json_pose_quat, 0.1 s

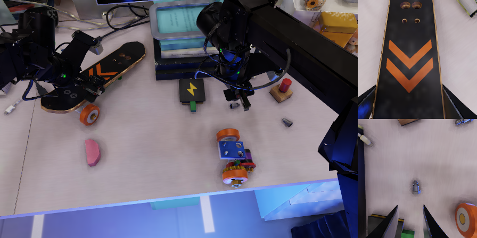R 439 -152 64, 6 -18 -98, -99 -12 -4, 30. L 516 194 52, 39 -30 -87, -62 -78 -1, 80. Camera 77 17 605, 49 -5 -87, -11 -99 0
{"right": {"position": [0.439, -0.152, 0.064], "rotation": [0.049, 0.742, -0.663, 0.083], "gripper": 0.030}, "left": {"position": [0.516, 0.194, 0.052], "rotation": [0.082, 0.912, -0.320, 0.242], "gripper": 0.080}}

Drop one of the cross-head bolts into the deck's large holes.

{"right": {"position": [0.437, -0.148, 0.060], "rotation": [0.049, 0.741, -0.665, 0.072]}, "left": {"position": [0.516, 0.196, 0.050], "rotation": [0.077, 0.914, -0.319, 0.241], "gripper": 0.039}}
